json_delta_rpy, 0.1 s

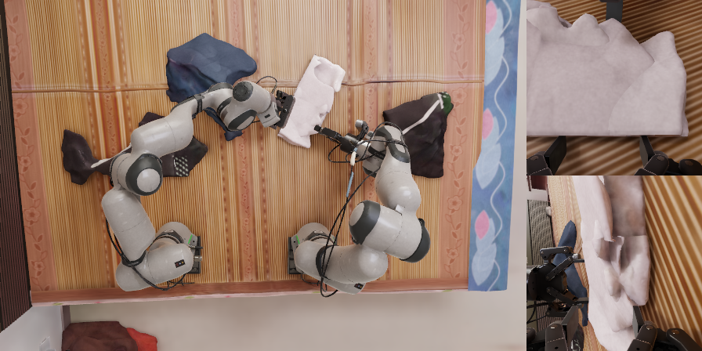R 454 -291 61, 38 81 -46, -21 -41 -89, 62. L 516 -155 22, -17 -47 -87, -94 35 0, 81. Camera 460 -15 1603, -12 -4 -99, 1 -100 4

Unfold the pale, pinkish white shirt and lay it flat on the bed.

{"right": {"grip": 0.69}}
